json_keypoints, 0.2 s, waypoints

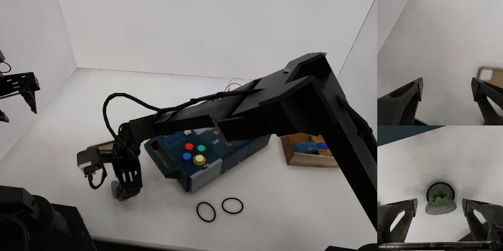R 187 215 25, -15 30 -94, -89 -46 -1, 69. L 271 479 180, 14 9 -99, 57 -82 1, 59. Camera -95 -9 586, 68 10 -72, 14 -99 0
{"right": {"points": [204.9, 179.5, 137.9, 226.9, 235.8, 25.1, 147.9, 194.3, 24.3]}, "left": {"points": [254.7, 468.8, 298.9, 293.7, 446.5, 180.8, 248.9, 511.6, 180.1]}}

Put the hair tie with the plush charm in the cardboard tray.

{"right": {"points": [204.9, 178.6, 129.0, 226.8, 234.0, 15.4, 146.7, 192.2, 15.5]}, "left": {"points": [255.0, 469.0, 299.1, 293.9, 446.8, 181.0, 249.2, 511.8, 180.4]}}
